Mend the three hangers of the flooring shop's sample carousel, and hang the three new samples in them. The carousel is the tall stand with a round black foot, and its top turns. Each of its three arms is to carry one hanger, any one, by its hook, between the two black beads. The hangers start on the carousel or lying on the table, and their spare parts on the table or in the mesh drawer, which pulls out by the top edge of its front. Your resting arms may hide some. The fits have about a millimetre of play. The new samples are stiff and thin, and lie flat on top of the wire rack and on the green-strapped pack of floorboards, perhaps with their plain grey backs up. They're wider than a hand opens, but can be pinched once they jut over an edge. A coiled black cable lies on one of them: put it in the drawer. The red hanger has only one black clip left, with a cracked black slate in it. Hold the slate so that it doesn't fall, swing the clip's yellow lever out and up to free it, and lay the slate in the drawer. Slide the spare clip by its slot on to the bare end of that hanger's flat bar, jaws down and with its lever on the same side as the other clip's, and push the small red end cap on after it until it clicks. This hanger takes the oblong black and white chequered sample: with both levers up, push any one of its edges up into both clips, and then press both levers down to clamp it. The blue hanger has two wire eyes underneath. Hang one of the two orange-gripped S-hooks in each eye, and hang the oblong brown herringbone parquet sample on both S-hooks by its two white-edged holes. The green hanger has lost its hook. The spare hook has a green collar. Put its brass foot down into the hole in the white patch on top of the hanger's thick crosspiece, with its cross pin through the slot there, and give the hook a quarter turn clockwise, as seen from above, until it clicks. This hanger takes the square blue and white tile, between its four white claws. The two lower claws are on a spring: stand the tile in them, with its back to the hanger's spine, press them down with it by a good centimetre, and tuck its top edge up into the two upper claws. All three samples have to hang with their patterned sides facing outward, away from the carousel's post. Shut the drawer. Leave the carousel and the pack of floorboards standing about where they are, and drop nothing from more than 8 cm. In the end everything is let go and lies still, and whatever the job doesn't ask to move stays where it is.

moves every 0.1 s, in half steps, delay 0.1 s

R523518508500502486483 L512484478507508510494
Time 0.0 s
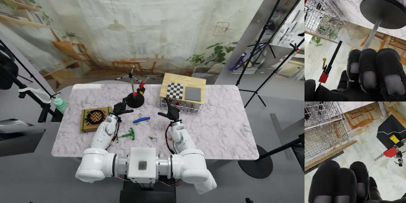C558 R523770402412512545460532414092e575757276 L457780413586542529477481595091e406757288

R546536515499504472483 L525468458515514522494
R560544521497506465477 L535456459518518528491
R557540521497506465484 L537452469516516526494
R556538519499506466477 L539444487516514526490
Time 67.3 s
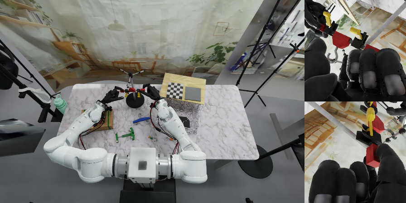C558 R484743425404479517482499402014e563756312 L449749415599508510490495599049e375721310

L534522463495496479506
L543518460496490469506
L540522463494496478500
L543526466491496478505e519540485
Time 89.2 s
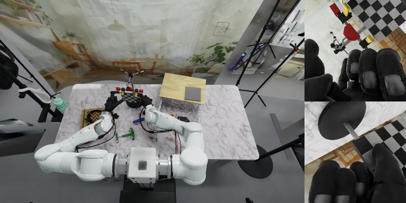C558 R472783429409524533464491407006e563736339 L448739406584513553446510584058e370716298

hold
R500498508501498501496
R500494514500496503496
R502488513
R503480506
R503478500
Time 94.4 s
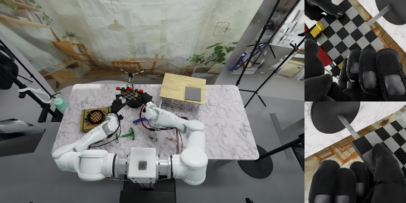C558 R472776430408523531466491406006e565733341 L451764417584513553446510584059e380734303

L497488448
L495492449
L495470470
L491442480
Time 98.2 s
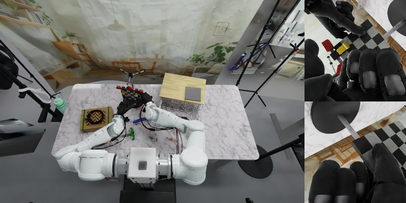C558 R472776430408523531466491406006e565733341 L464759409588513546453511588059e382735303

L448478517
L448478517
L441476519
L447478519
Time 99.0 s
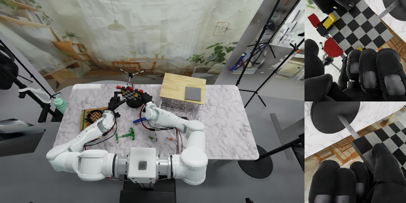C558 R472776430408523531466491406006e565733341 L449757416588513546453510588059e378730302

L502544504
L503544511e521530501
L505530518
L504518523
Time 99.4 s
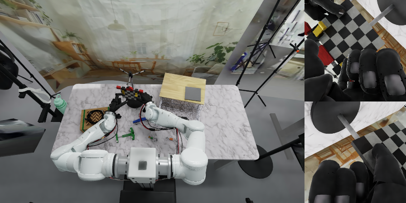C558 R472776430408523531466491406006e565733341 L450764417588513546453510588059e380733302

L498498487
L491484451
L491490451
L493470469
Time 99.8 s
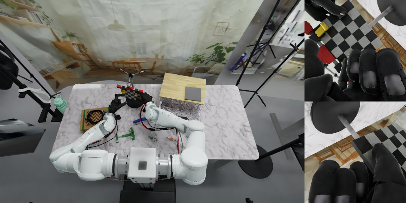C558 R472776430408523531466491406006e565733341 L449762412588513546453510588059e378731300

L492442479
L490420485
L491420486
L493418488
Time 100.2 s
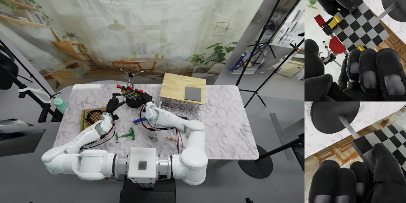C558 R472776430408523531466491406006e565733341 L447749409588513546452510587059e373723297

L493418488
L496450493
L500482497
hold
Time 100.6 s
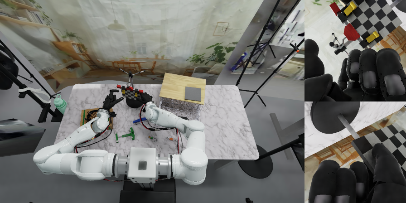C558 R472776430408523531466491406006e565733341 L446739408588513546453510588059e370717297

hold
L525516499499502501500
L552530500
L562532501499504499500
L562532504
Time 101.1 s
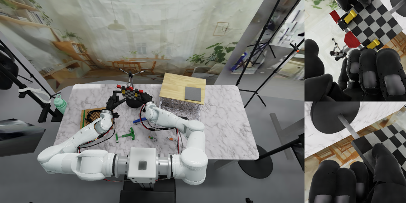C558 R472776430408523531466491406006e565733341 L454743408588514545454510588059e373723299

L562534504501504499500
L562532501
L561534502500504500500
L565534503
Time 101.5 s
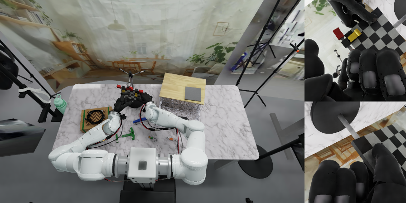C558 R472776430408523531466491406006e565733341 L466750408589514542456509589059e380733303

L561532502499504499500
L537530507
L513530515
L503532511
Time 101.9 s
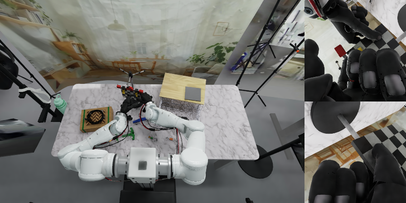C558 R472776430408523531466491406006e565733341 L473757410590514541458510590059e386739305

L503532506e515518495
L502534507e517520497
L502536510
L503528514
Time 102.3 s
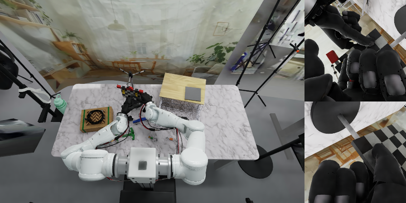C558 R472776430408523531466491406006e565733341 L474763411590514541458510590059e389742306

L506522517
L494498486
L481482453
L484484458
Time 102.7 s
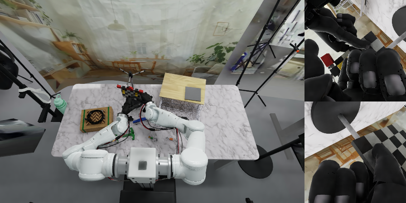C558 R472776430408523531466491406006e565733341 L472763409590514541458510590059e388742305

L469486493
L447478516
L448478520
L451476520
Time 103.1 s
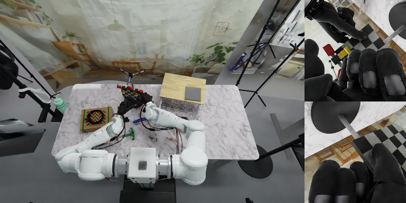C558 R472776430408523531466491406006e565733341 L465760409590514541458510590059e382736302

L444472522
L450474522
L447476522
L441474525
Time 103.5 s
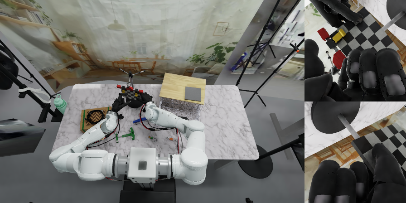C558 R472776430408523531466491406006e565733341 L455756412591514540458511590059e378731301

L446476523
L475500518
L498524517e516524504
L503538508e518530501
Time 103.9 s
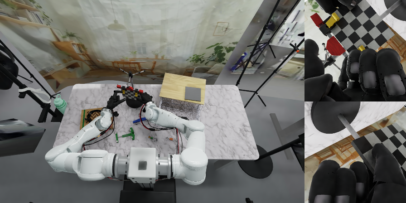C558 R472776430408523531466491406006e565733341 L449755417590514541458510590059e377729301

L500540500
L499542504
L503542511
L505528521
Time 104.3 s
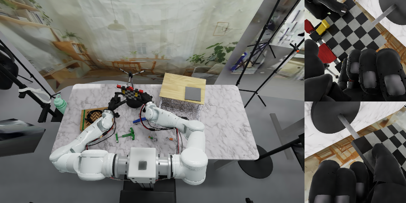C558 R472776430408523531466491406006e565733341 L449763418590514541458510590059e380733302

L507516525
L497496489
L488484451
L490488452
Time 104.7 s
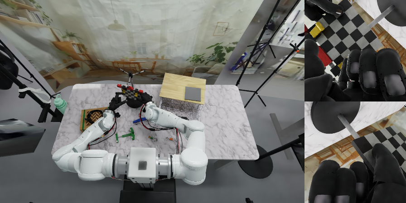C558 R472776430408523531466491406006e565733341 L448763416590513541458510590059e380733301

L492468471
L491442480
L490420485
L493418488
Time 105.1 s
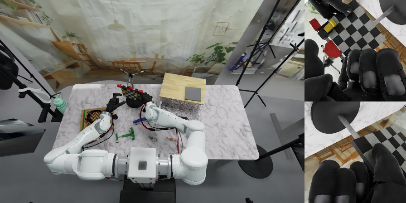C558 R472776430408523531466491406006e565733341 L446753411590514541458511590059e374725297

L491416489
L491416489
L496450493
L500482497e498498493
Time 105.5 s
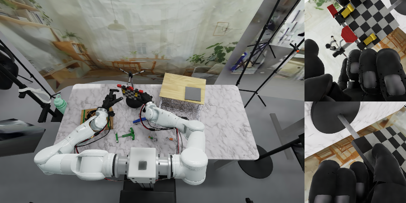C558 R472776430408523531466491406006e565733341 L445739409590514541458510590059e370717296

hold
hold
hold
hold
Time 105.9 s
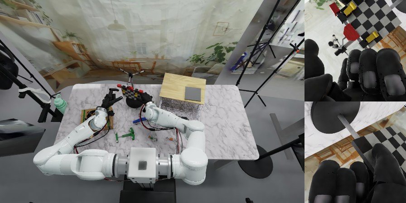C558 R472776430408523531466491406006e565733341 L445739409590514541458510590059e370717295

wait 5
R501496499501492499497
R501494496500486497497
R508494497500484497497
R507494496501484499497
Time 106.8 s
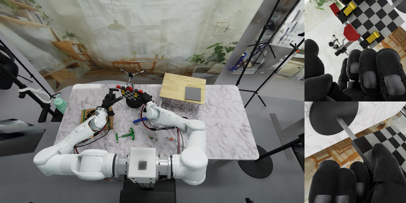C558 R471775429406524523474491404006e567731341 L445739409590514541458510590059e370717295

R507496496503484497497
R506496497501484496497
R507500501500492497497
R509504505
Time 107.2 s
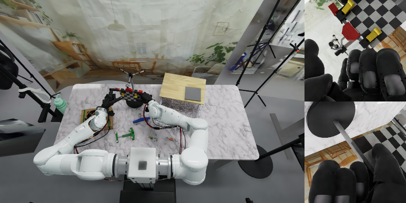C558 R471775428404525513484491402006e569729342 L445739409590514541458510590059e370717295

R506504505500500500521
R504502504500500500521
R503500503500500500513
hold
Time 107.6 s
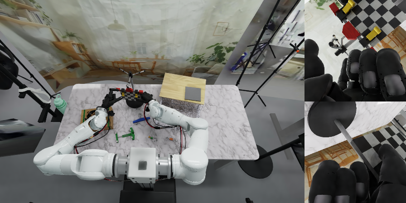C558 R472775428404525513484491402021e570728342 L445739409590514541458510590059e370717295

hold
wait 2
R523496502
R544490506
R552488502501496493500
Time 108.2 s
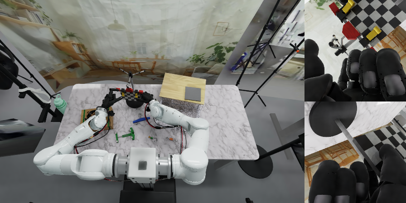C558 R476775429404525513484491402021e573727342 L445739409590514541458510590059e370717295

R544488494500490486500
R533490485498482479505 L509490508505506515500
R532492481496478472505 L517480514508512529500
R529498475503476470500 L516470521512512534500
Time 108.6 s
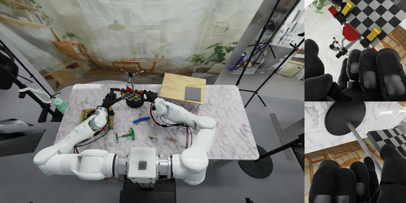C558 R483773426408539501495491401024e580721342 L447738410590523537461504592059e370717297

R527502471509474473500e528472496 L515470522512510534500
R523512461512472476500e527480492 L515472522512510534496
R518514460512472478500 L516470524512510534500
R508516456513470480505 L516472524511510535500
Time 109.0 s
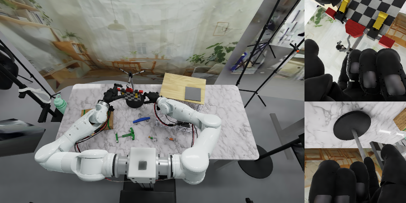C558 R488775419418556488513499401024e585715341 L450733414584543533470487595057e371717301

R504516455515470481505 L516472524511508535500
R498516452514470483500 L516474524511508535500
R494516451514468483500 L518476525511508535500
R488516451515468484500 L518478525511508535496
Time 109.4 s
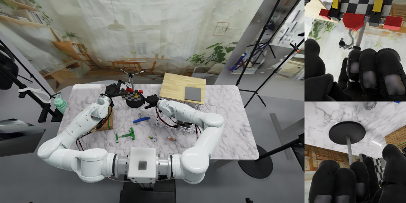C558 R487777410430568478536506407028e587711341 L454730418572562531482474595057e373717308

R486516451515468484500 L521480525510506536500
R481514453514468485500 L521482525510506536500
R476512453514468485500 L521480525508506535500
R476512453515468484505 L518482525508506535500
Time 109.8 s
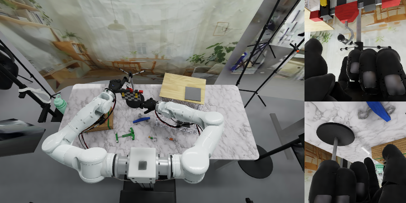C558 R484780401444578471557511418028e586709343 L457727423555577532494465593052e376716316

R474514451515468484505e489498509 L521482525510506536500
R473516453515468484500e486500509 L519486523510504536500
R473516453514468485500 L521486522510504536500
R473518453516468485500 L516488521508504538500
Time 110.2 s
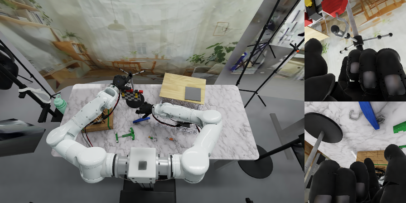C558 R479783392461587470575511435032e583707345 L461725427533587536507459591052e380714324

R474522454516468485500 L515490519508504538500
R474524451516466485500 L509494520507504537500
R474526454516466485500 L508498518507504537500
R474530451515468487500 L502512515507502528500e518502519
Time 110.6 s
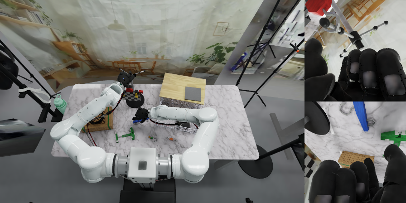C558 R474788383477594475589509456032e578706348 L462725431509591541521458588052e384712331

R476534450515468487500 L500526508505502521500e512510508
R477538448515466487500 L486534503500500511500
R474538449515466487500 L476530499
R477540448517466488500e465514508 L463516501
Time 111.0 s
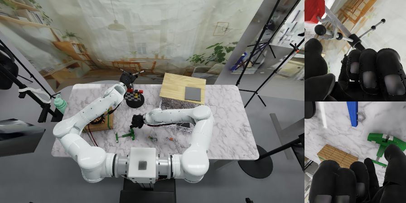C558 R469795374492598483598505479032e571706351 L461729432501590543525458587052e384712331

R477540448515466490500e465516508 L460508501
R477542446512468490500 L449502507
R477542448515466490500 L441502513
R478542447515466490500 L430502525
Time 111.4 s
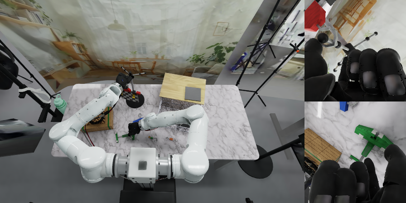C558 R465803364502600495600498504032e563708353 L452730433501590543526458587052e381711328

R480542448515466490500 L429502532
R488526466508480494500 L431502542
R497510486501494499500 L437502550
L445498556
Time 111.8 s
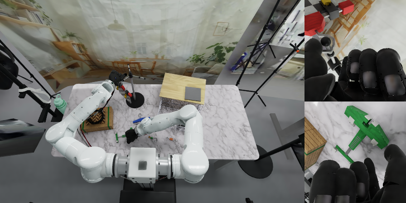C558 R462808358507600502598493518032e556709354 L440730441501590543526459587052e380710326

L455496560
L468496555
L478496547
L487498537
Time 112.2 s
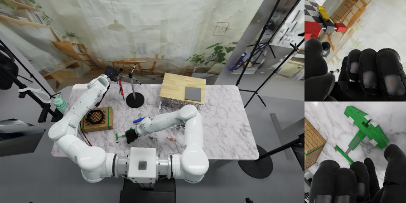C558 R462808358507600502598493518032e556709354 L434730451501591542526459587052e383710330

L490498531
L494496527
L494496524
L498486511
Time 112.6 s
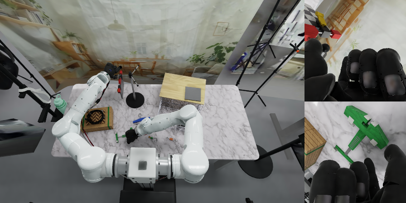C558 R462808358507600502598493518032e556709354 L432730457501591542525459588052e385710333

L499478501
L500474497
L498478496
L497482497
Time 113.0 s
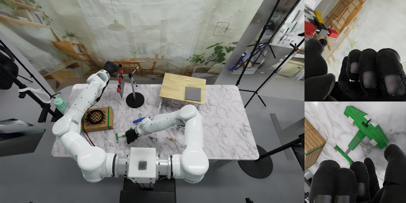C558 R462808358507600502598493518032e556709354 L432727457501590543525459587052e386709334

L498482496
L498480496
L497484497e500504497
L496492499e501506499
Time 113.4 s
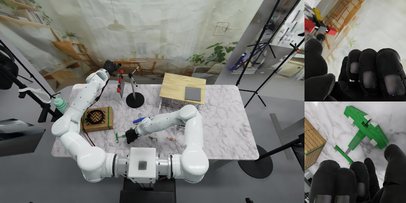C558 R462808358507600502598493518032e556709354 L432723456500590543525459587052e385708334

hold
hold
hold
hold
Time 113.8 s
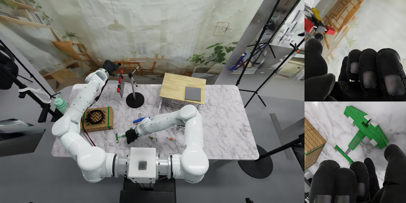C558 R462808358507600502598493518032e556710354 L432724456501590543525459587052e385709334

R500518500500500500495
R503532500500500500495
R503536497
R500530497
R497518497
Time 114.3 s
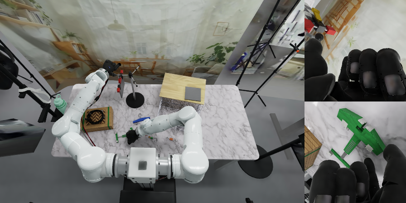C558 R463814358507600502598493518030e555713353 L432724456501590543525459587052e385709334

R497514497
R497514497
R499516499
R499516499
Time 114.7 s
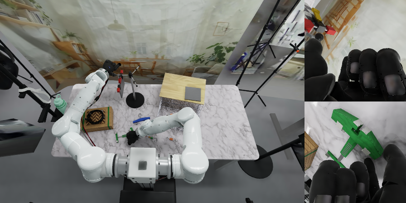C558 R463817358507600502598493518030e554715353 L432724456501590543525459587052e385709334

R499512499
R499512499501500499487
R501514499501502499487
R506512503503502497486
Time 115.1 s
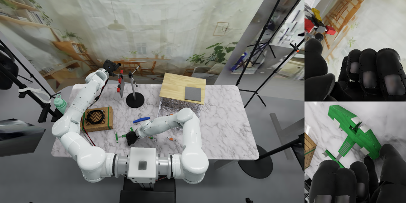C558 R461818357505600501598495518016e553716352 L432724456501590543525459587052e385709334

R509510508501502496491
R510508510501502496494
R510508510501502496494
R510508510503502497494
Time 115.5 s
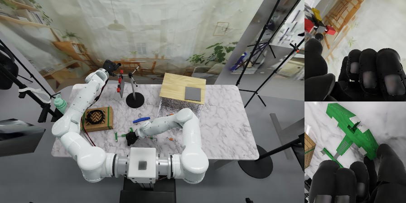C558 R461818356505600501598495518015e553716352 L432724456501590543525459587052e385709334

R510508510
R510508510
R510508510
R510508510
R510508510
R510508510
R510508510
R510508510
R510508510
R510508510
R510508510
R510508510
R510508510
R506502505493502499514
R501494501485504502509
R500494503480504501506
R497496500477504501500
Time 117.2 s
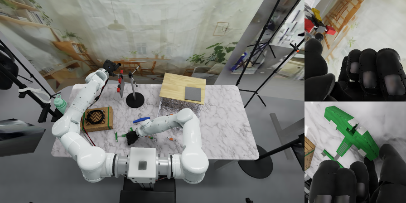C558 R462818356504600491599497517020e553717352 L432724456501590543525459587052e385709334

R496496504479504502505
R497496503479504502500
R499498501486504500500
hold
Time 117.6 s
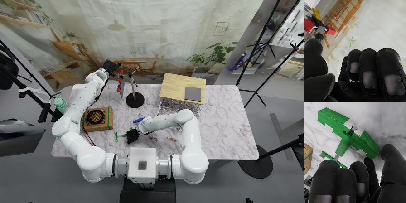C558 R462817357503598478599500514024e552718352 L432724456501590543525459587052e385709334

R496498496
R496498499
R496498499
hold
hold
